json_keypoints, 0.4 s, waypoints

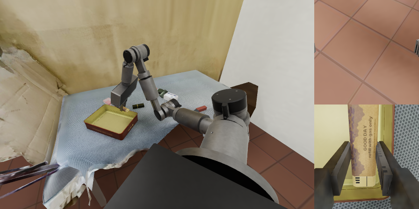R 565 -449 101, 34 -6 -94, 16 -98 12, 21. L 589 396 -228, 73 2 -69, 2 -100 -1, 92. Base. Head -59 35. Camera 109 -47 536, 42 -70 -58, -86 -52 0
{"right": {"points": [524.0, -442.4, 213.3, 561.4, -429.3, 98.1, 568.1, -469.7, 103.1]}, "left": {"points": [501.6, 393.4, -145.8, 589.7, 339.6, -228.7, 587.8, 451.6, -227.7]}, "base": [0.0, 0.0, 0.000], "head": [-1.036, 0.618]}

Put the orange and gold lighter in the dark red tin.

{"right": {"points": [539.8, -439.8, 190.9, 564.1, -434.8, 73.1, 567.6, -454.4, 74.6]}, "left": {"points": [501.5, 393.3, -145.8, 589.6, 339.5, -228.8, 587.7, 451.5, -227.8]}, "base": [0.0, 0.0, 0.001], "head": [-1.034, 0.617]}
